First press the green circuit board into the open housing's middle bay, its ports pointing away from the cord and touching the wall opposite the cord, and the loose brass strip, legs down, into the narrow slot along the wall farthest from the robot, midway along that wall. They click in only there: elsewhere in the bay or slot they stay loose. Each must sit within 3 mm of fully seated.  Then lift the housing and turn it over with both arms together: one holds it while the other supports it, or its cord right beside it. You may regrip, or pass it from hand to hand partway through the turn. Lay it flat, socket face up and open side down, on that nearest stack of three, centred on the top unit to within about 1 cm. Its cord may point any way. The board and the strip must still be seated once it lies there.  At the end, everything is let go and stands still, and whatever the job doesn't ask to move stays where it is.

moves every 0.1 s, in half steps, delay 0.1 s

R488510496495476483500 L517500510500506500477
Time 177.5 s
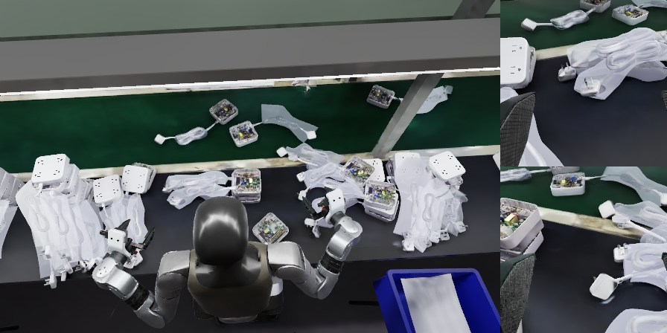C560 R547731358457530585590508543083e545734288 L410730333529527592596495471082e431737270

R477520490489452468500 L533500519500514500477
R471528486485436457500 L545500525501520502488
R468532485485432457500 L547500526501520502500e488490492
R469532482487432456500e552440516 L548498528501520502500e485488489
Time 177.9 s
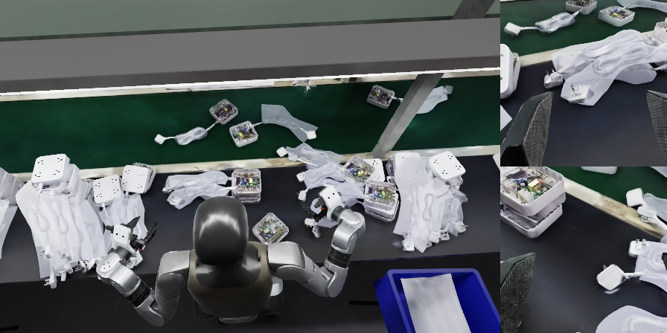C560 R543733356442545568574496567083e551729289 L415730336536526589593494464060e430737271

R471530482487432456500e549434521 L554496528503522501500
R468526479485432458500 L552494528504522500500
R466524479486432460500 L552496527503522501500
R470522480485432458500 L552498527503522501500
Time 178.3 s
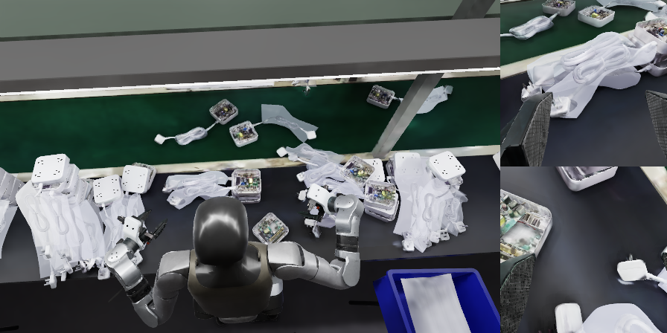C560 R538739353436568535537487592083e559718293 L423730341547526585588495453060e428736271

R477524479486434454500e522436549 L552500527501520502500e482496514
R478524477486434454500e516430552 L549500525501520502500e480496515
R475522476485434457500 L552498527500522500500
R469518478491432467500 L552496527502522499500
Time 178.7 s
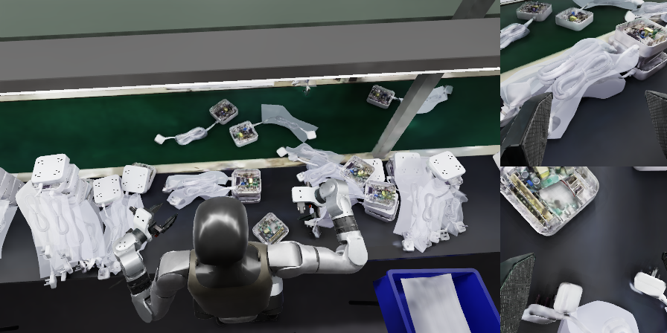C560 R532743349452588500487493599083e563707304 L433730346557526578581496441060e425736275

R474520474495430467500 L551498525502520499500
R478522472507426474500 L548500524501520502500
R479518474514422481500 L549502525501520502500
R475516476520420490500 L547502526501520502500
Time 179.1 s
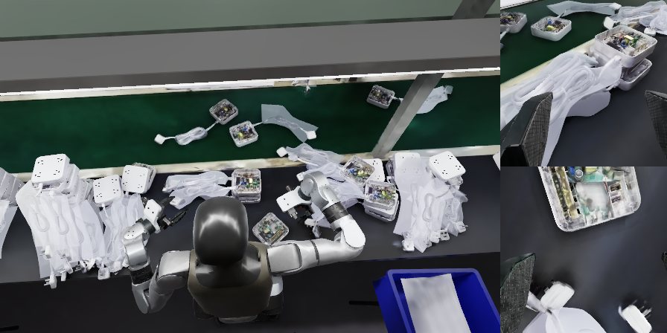C560 R528746345469594484449497586083e562704311 L440729350566525571574497433060e423737280

R474510478522418491500 L547502526500520500500
R472510479523418493500e495496519 L545502525501520502500
R474508478522418491500 L546502524501520502500
R473510476523418493500 L545502527501518502500
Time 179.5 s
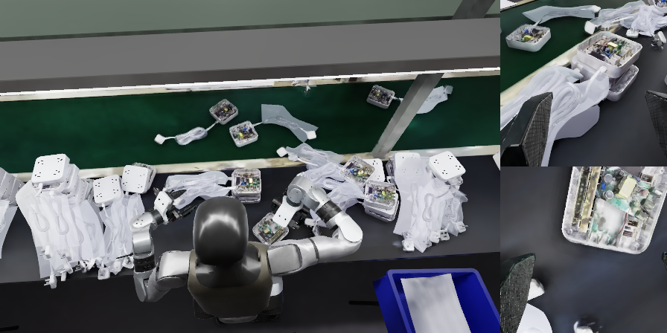C560 R523748340482597483414493550083e561705314 L448729355574525563565498424060e421737287

R473508476523418493500 L545500527501518502500
R473506476524418490500 L547502526501520502500
R472506474522418491500 L547502526499520503500
R473508470520418492500 L545502527501520502500
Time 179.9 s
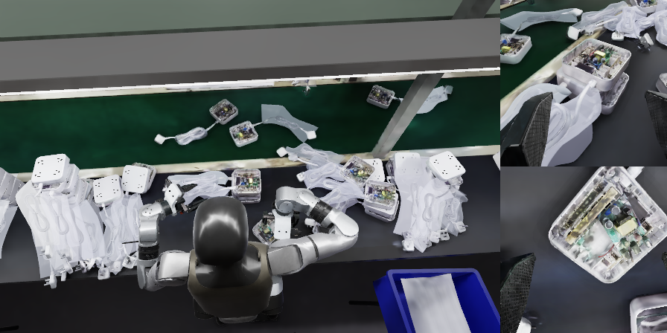C560 R518750335493599490400493501083e559706318 L457729359581525554556498417060e421737295

R473508470520418492500 L545500527501520502500
R484504481515448494500 L528500517501512502500
R493502492507476497500 L514498507
L505498502
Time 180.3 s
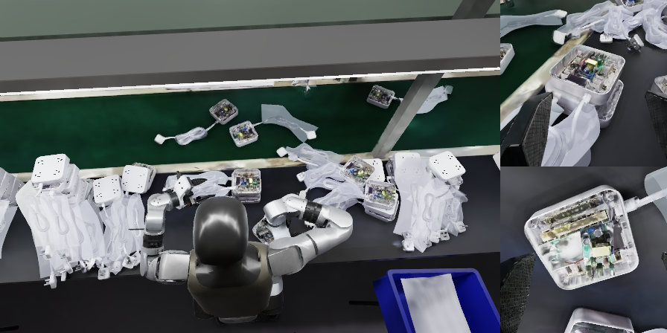C560 R514751331499600498408499461083e556706322 L463730363585526546548498412060e421736302

R498498505 L503494503
R498496505 L501494502
R498496505 L501494502
R498498505 L501496502
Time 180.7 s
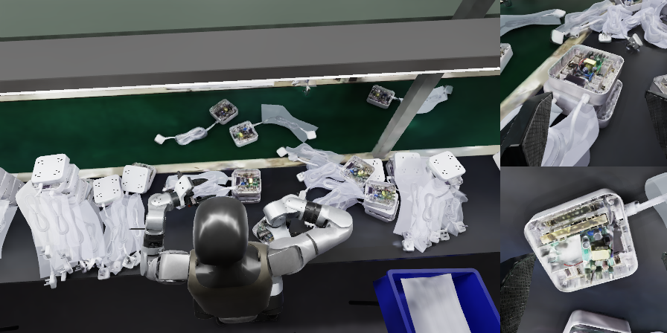C560 R514751330500600498408499460083e556706322 L463730363585526545547498412060e421736302

R500498504 L501496502
R500498504
hold
hold
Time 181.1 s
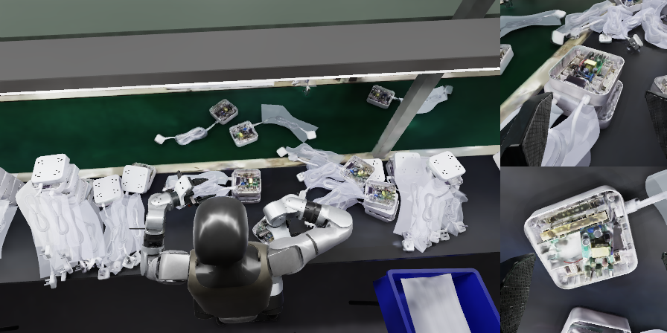C560 R514751331500600499409499459083e556706322 L463730363585526545547499412060e421736302

hold
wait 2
R492514507500496500460
R486526514500494500460
R485532517499492498467
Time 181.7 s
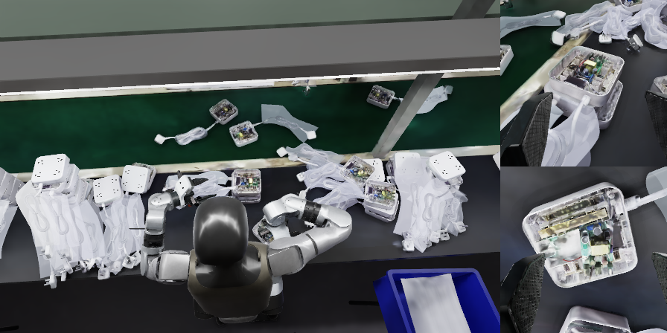C560 R513752332499600500409499458060e556706323 L463730363585526545547499412060e421736302

R494522511499494498486e490492517
R495518509499496498495e492484516
R495518504497496499500
R492522501
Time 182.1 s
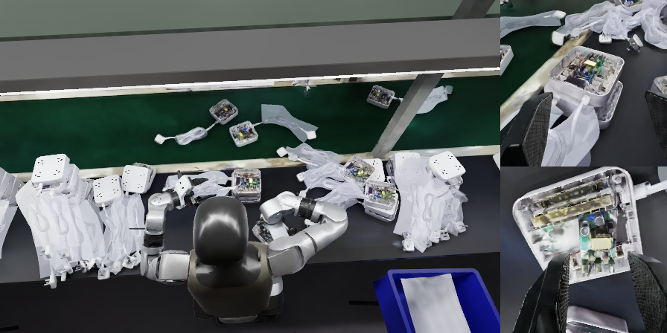C560 R511756335500600500411500455037e553707326 L463730363585526545547499412060e421736302

R491518504498496501500
R491514506500494500500e491488515
R491514506e492482516
R497516503
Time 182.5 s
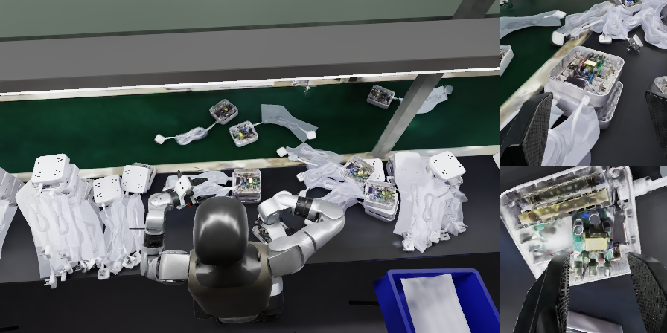C560 R510758336499600501412500453036e552707328 L463730363585526545547499412060e421736302

R499514496
R497506497
R497502497
R497502497
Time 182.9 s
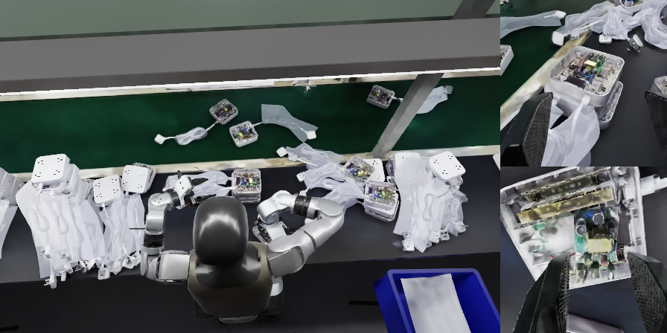C560 R510760337500600500412500452036e551706329 L463730363585526545547499412060e421736302

R497502497
R497500497
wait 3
R497506499
R497512499
R498516501
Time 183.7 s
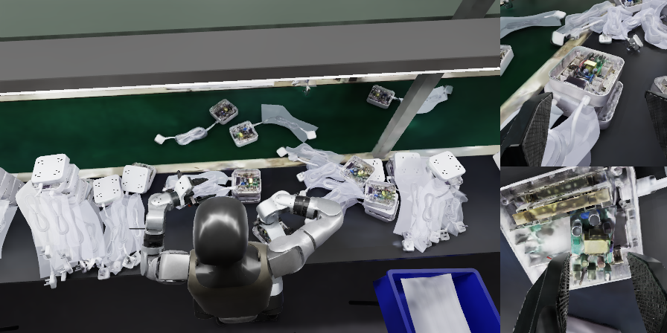C560 R509760336500600499412499452036e551706329 L463730363585526545547499412060e421736302

R503516501
R503518501e498494505
R503514501e498490505
R503510501
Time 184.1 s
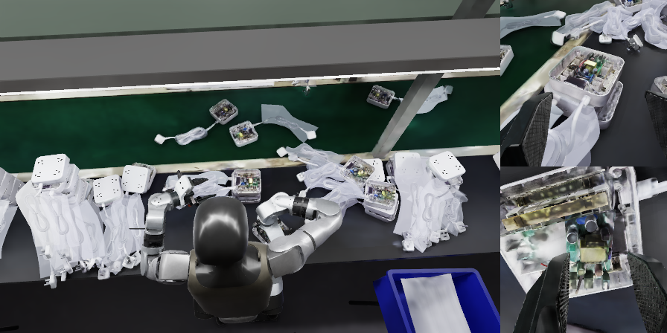C560 R509763336499600499413499451036e550707330 L463730363585526545547499412060e421736302

R504506500499504498464
R503502503500502500464
R501502502500502500478
R503502501500502500483
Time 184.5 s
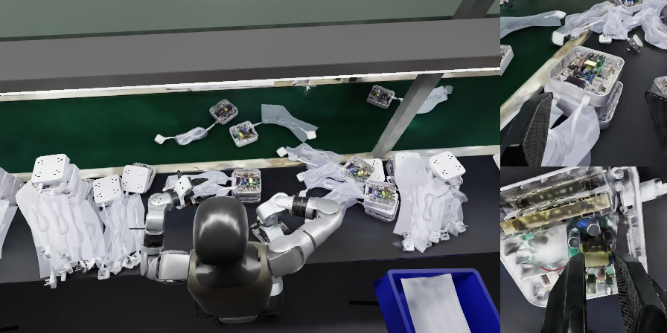C560 R509764336499600499412499452017e550707330 L463730363585526545547499412060e421736302

R501500502500502500483
R502500499499500498483
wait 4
R501498502508500503490
R499496503514500507490
R495492504519500510490
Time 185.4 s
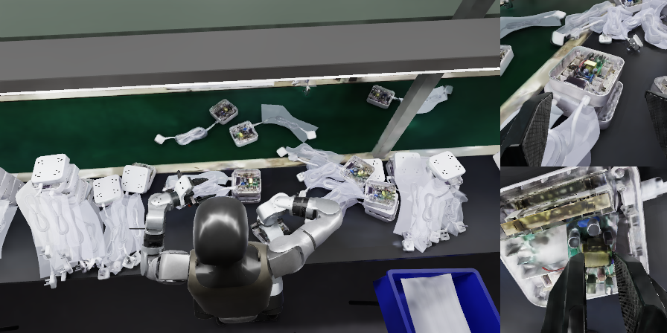C560 R509764336498600502411499454017e551706329 L463730363585526545547499412060e421736302

R494492507519498510490
R494488507514498507490
R492484507509498505490
R496482506491522499490
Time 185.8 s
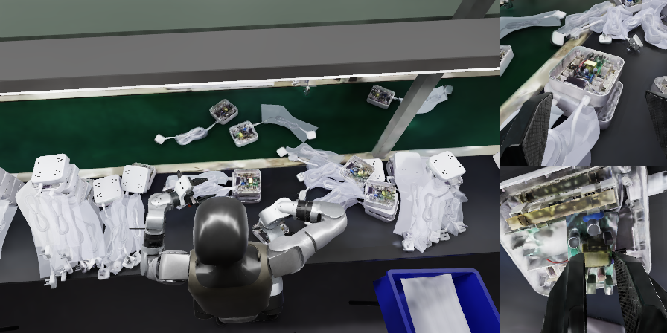C560 R509763337496599509412501453017e553706327 L463730363585526545547499412060e421736302

R504482509479544496490
R509490505477564496490
R508494503484570498490
R506496504494572500490
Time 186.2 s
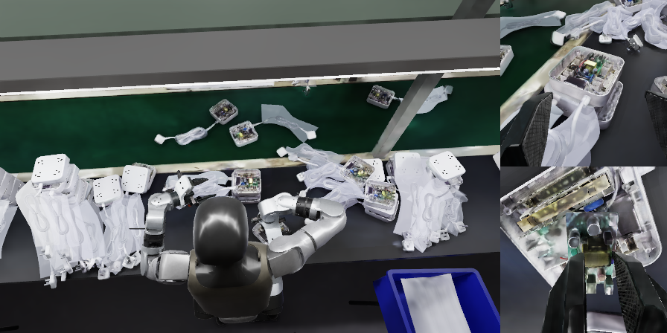C560 R511760338500600501403501478017e553705328 L463730363585526545547499412060e421736302

R507496506499572503490e511488489
R507496506501572504490e511488489
R506498504501572504490
R501500502500572504490
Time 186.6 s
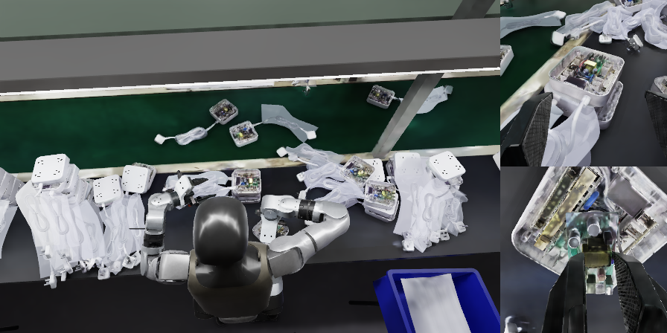C560 R513760339502600499402502522017e554704326 L463730363585526545547499412060e421736302

R501500504501572504490
R502498506503572501490
R504500505503572501490
R502504506503546503490
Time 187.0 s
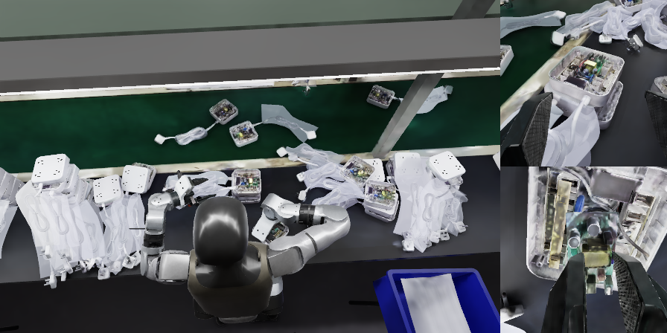C560 R514761339501600498421502561017e555706325 L463730363585526545547499412060e421736302

R500508504503522503490e498496505
R496508506505504502490e497490508
R496510501
R497508497
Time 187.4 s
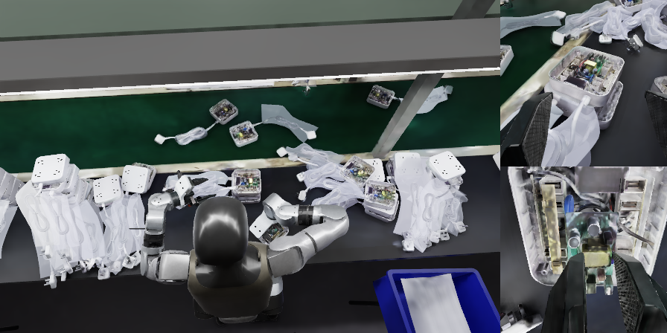C560 R515762340501600499431502573017e554706325 L463730363585526545547499412060e421736302

R496502501
R497498503
R497498503
R497498503
R495498504
R497498503
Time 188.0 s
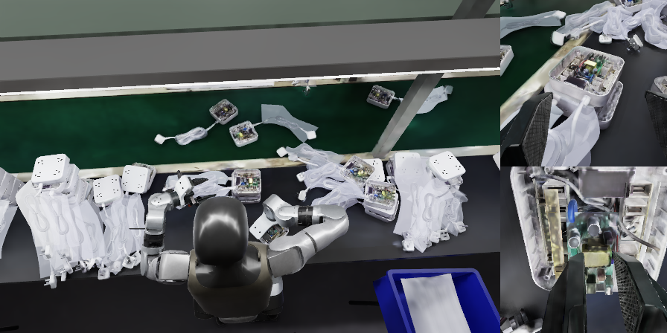C560 R515763339501600498432502573017e554706325 L463730363585526545547499412060e421736302

hold
hold
hold
hold
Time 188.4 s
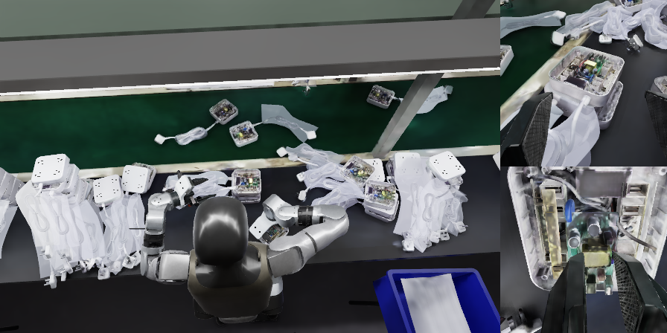C560 R514763339501600499432501573017e554706325 L463730363585526545547499412060e421736302

hold
R500502500
R500504500
R500506500
R500508500
R501510502
R503510503
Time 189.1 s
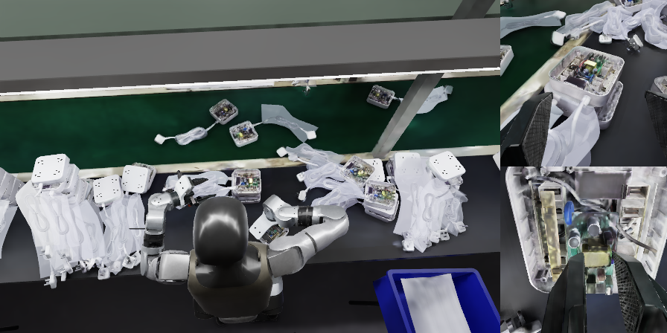C560 R514764339500600500432500573017e554706325 L463730363585526545547499412060e421736302

R506510504
R506508504
R506508504e500490504
R505508502e500492504
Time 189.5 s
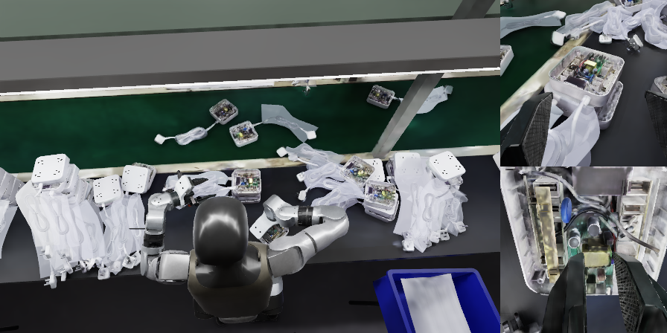C560 R515765340500600500431500573017e554707325 L463730363585526545547499412060e421736302

R504510499
R504512499
R503514497
R501516497
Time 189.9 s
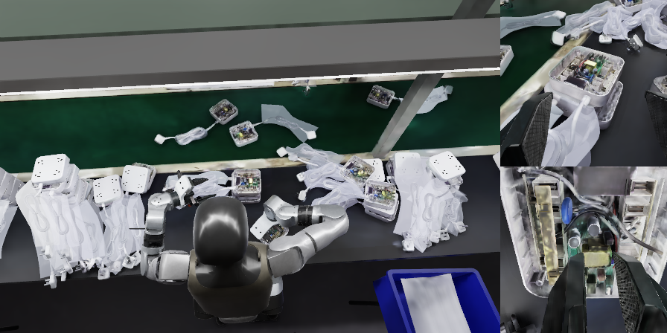C560 R515766340500600500431500572017e554706326 L463730363585526545547499412060e421736302

R502512499
R502508499
R501506497
R501506497
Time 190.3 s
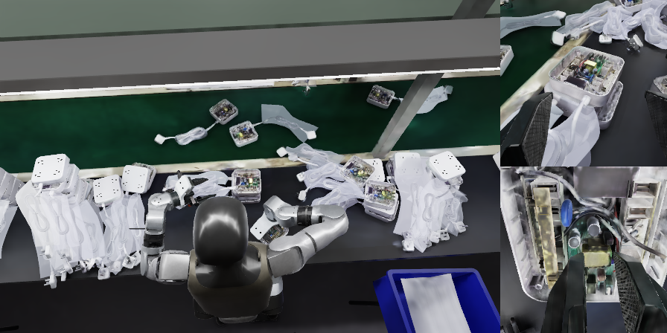C560 R515767340500600500431500572017e554706326 L463730363585526545547499412060e421736302

R501506497
R502508499
R502508499
R501506497
R500504500
R500500500
R500500500500500500514
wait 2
R500500500500500500492
R500502500500500500491
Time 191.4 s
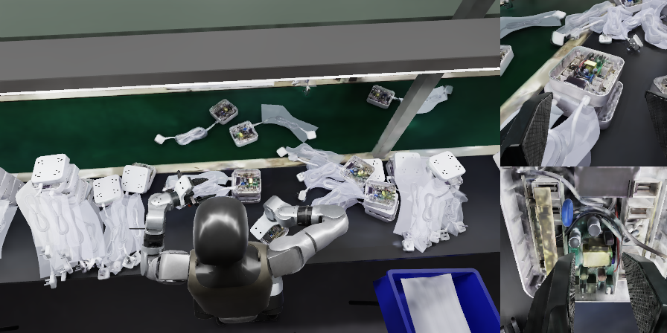C560 R515767340500600500431500572028e554706326 L463730363585526545547499412060e421736302

R502502499500500500495
hold
hold
hold
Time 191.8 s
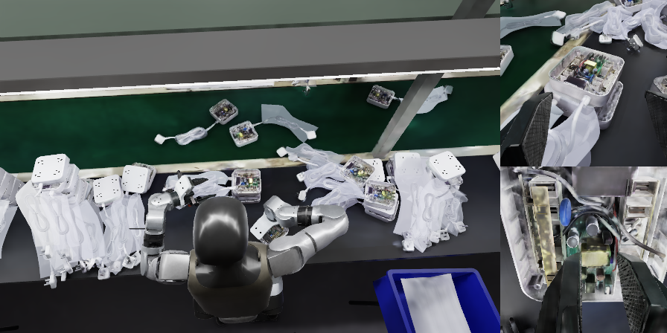C560 R515767340500600500431500572022e554706326 L463730363585526545547499412060e421736302

R502494499
R502486499
R499478498
R496474500
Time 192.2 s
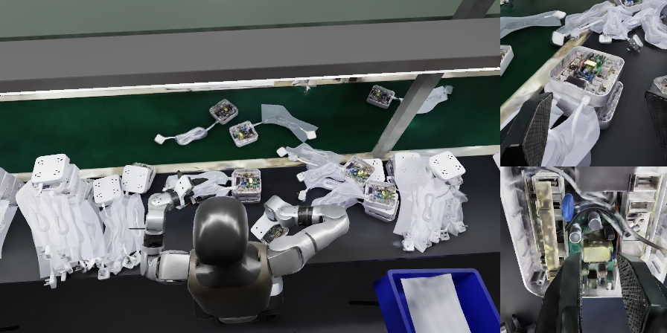C560 R515766341501600501431500572022e554705325 L463730363585526545547499412060e421736302

R502476488
R507482480498500501500
R504488479
R503494480496500501493
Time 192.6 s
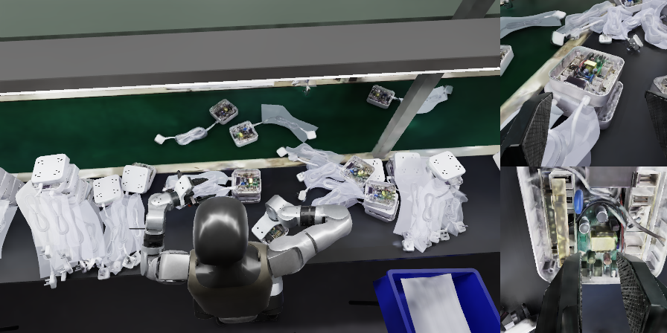C560 R516762339501600501431500573022e556703324 L463730363585526545547499412060e421736302

R505498481498500501493
R505500481
R504502483
R504502483
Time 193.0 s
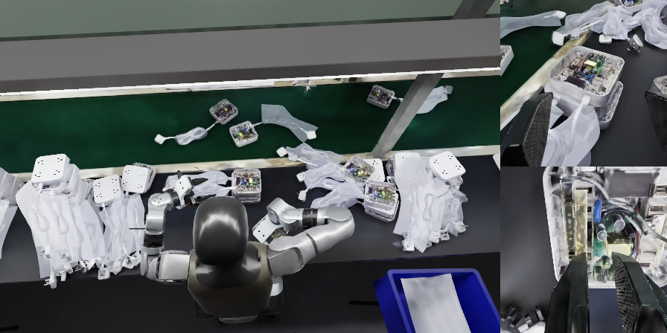C560 R517762336500600499432501573015e557702322 L463730363585526545547499412060e421736302

R507502484
R504500488
R501500493
hold
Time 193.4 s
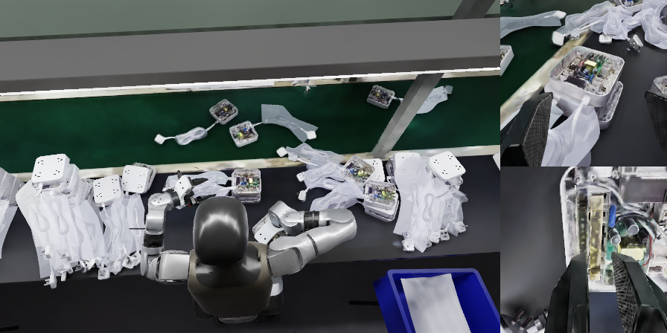C560 R518762333500600499432501573015e558702321 L463730363585526545547499412060e421736302

hold
hold
R499506498
R499512498
R499516498500498500500
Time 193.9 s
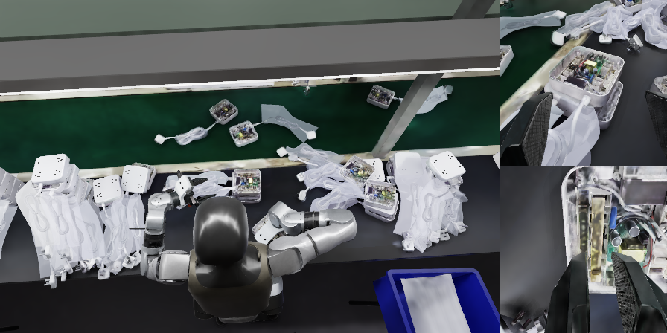C560 R518762333500600499431501573015e558702321 L463730363585526545547499412060e421736302

R500518500
R501518502
R501514502
R501508502
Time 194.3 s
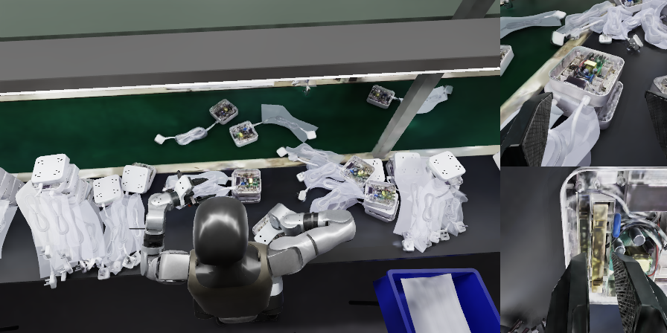C560 R518765333500600500431501573015e558704321 L463730363585526545547499412060e421736302

R500504500500500500494
R500502500498500501494
R500502500500500500493
R500502500498500501494
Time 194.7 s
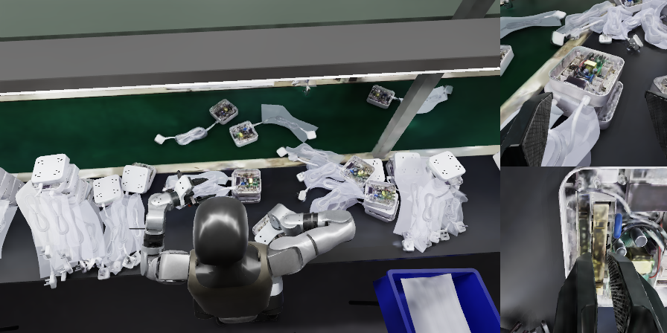C560 R518766333500600500431500573007e557704321 L463730363585526545547499412060e421736302

R500500500500500500495
hold
hold
hold
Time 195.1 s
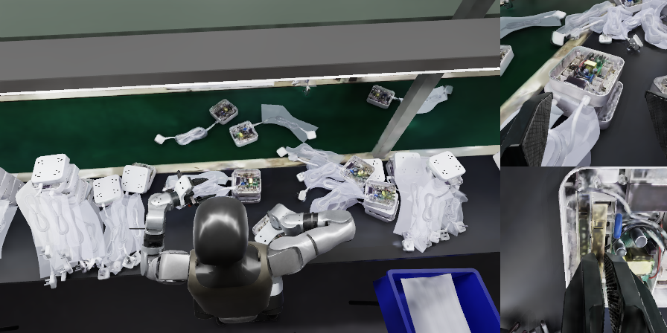C560 R518766333500600500431501572004e557704321 L463730363585526545547499412060e421736302

R499500498500500500504
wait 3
R497494499
R498486501
R490480513
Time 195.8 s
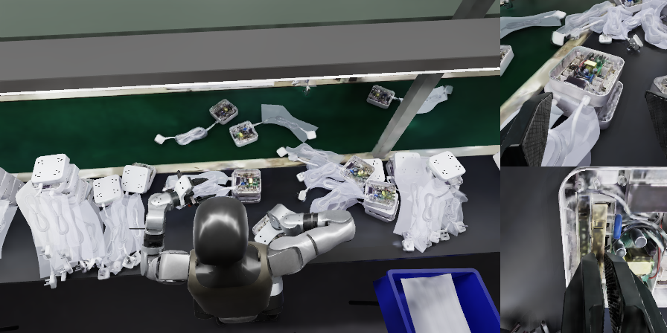C560 R518766333500600500431500572004e557704321 L463730363585526545547499412060e421736302

R483478526
R470486538
R470494542
R473498541
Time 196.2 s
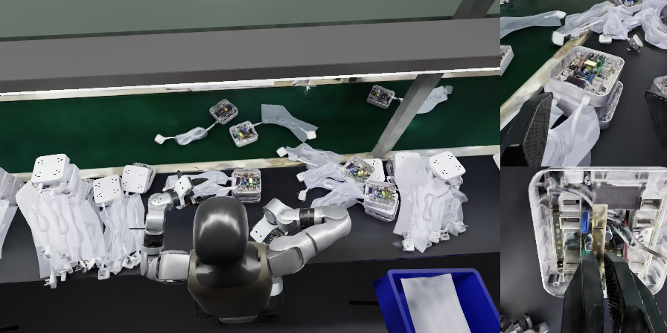C560 R514763337499600500430500571004e555705325 L463730363585526545547499412060e421736302

R481498533
R483498528
R484500526
R487500522
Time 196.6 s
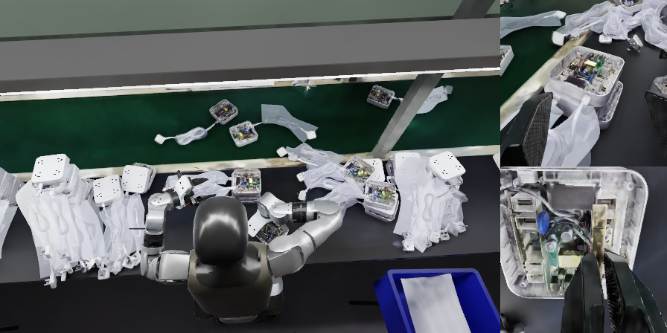C560 R509763342500600500430500571004e550707330 L463730363585526545547499412060e421736302

R491500521e486488519
R495498515e489484515
R497504510
R499510503
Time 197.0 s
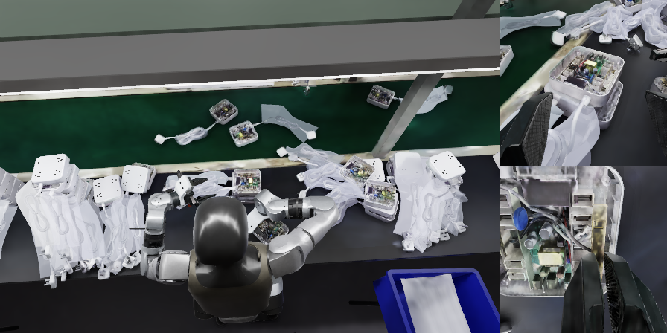C560 R507764344500600500430501571004e548706332 L463730363585526545547499412060e421736302

R500508506
R500508506
R500504506
R501500508
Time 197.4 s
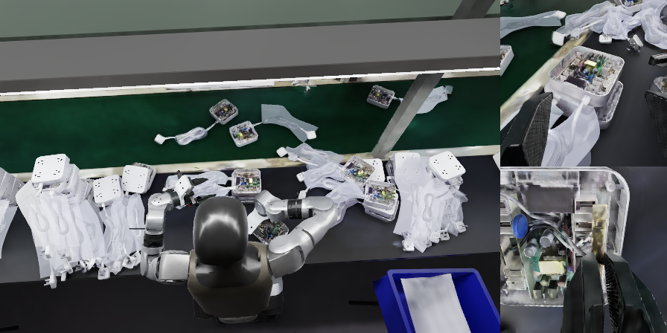C560 R507766344501600499431501572004e547707333 L463730363585526545547499412060e421736302

R501498508
R501498508
R501498508
R501498508
R501498508
R500498506
R499494507
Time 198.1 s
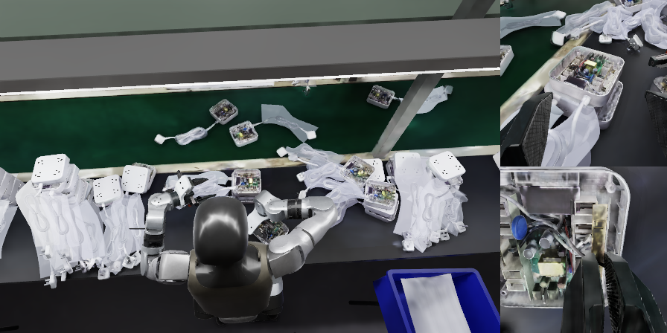C560 R507766344501600498430502572004e547707333 L463730363585526545547499412060e421736302

R498490505
R495490504
R494492500
R493496499
